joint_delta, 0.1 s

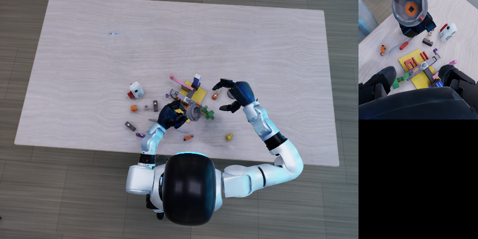R joints -37 -78 28 -21 27 7 -5, 295 -109 236, -8 75 -66, 85 40 35, 63, tips -22 52 129, -21 125 127, -51 51 53. L joints -5 3 -1 -17 -41 27 -20, 235 16 223, -11 -73 68, 97 -22 -7, 15, tips 1 72 125, 2 93 130, 43 43 56. Camera 31 27 996, 23 1 -97, 3 -100 0

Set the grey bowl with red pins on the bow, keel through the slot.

R519522494488454395482510t500499500i500501500m500500500 L500500500500500500500485i500500500
